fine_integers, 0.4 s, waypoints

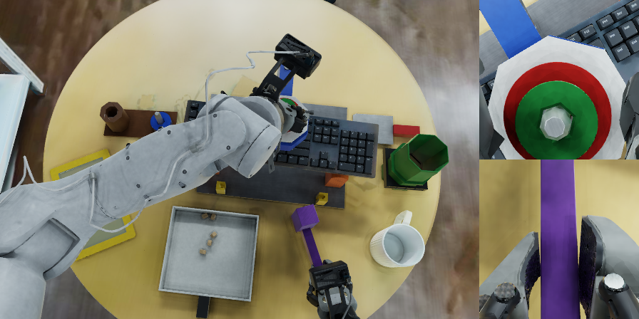R 286 -143 50, 75 32 -57, 39 -92 0, 22. L 560 -20 265, 62 -31 -72, -47 -88 -2, 70. Camera 221 22 918, 31 5 -95, 16 -99 0
28587,-14314,4976,-25786,-5248,-13404,2154,55987,-1991,26514,26870,-6746,10874,7029

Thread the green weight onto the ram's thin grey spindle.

30848,-11630,4460,-25877,-5233,-13540,0,55158,-1548,31574,26889,-6733,10853,7048
